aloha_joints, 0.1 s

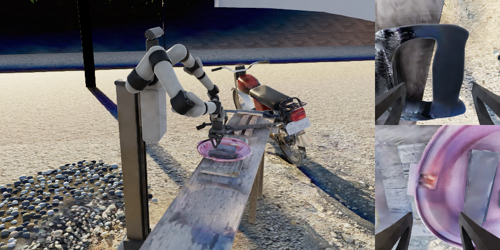R joints -47 32 -78 -111 -47 -8 -76, 353 27 146, 0 0 -100, 14 99 0, 53. L joints -32 68 -65 -46 -8 -26 -35, 299 577 47, 1 0 -100, -99 -11 -1, 75. Torso joints 709. Base. Camera 534 -1590 845, -19 92 -34, 98 20 0
[-0.555, 1.180, -1.142, -0.804, -0.146, -0.461, -0.604, 0.83, -0.822, 0.559, -1.363, -1.939, -0.815, -0.134, -1.332, 0.59, 0.709, 0.000, 0.000, 0.000]

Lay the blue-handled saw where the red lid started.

[-0.530, 1.151, -1.113, -0.770, -0.167, -0.474, -0.604, 0.84, -0.839, 0.615, -1.382, -1.979, -0.811, -0.133, -1.311, 0.60, 0.709, 0.000, 0.000, 0.000]
